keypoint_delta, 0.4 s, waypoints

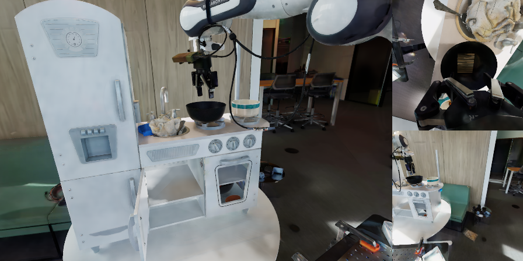R 35 124 825, 8 100 5, -55 0 84, 76. Camera 518, -1 31 95, 100 3 0

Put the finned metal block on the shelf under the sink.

R504590503499500505502501496
